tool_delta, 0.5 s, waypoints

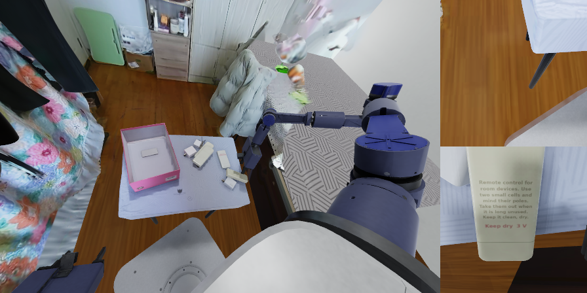R 291 655 351, -7 95 -31, 12 32 94, 67. L -250 629 -16, -6 77 63, 99 -1 10, 82. Base. Head -40 62. Camera 745, 21 80 56, 97 -25 0

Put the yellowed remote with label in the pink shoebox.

R506496560502502499501 L500500500500500500500 B500500500
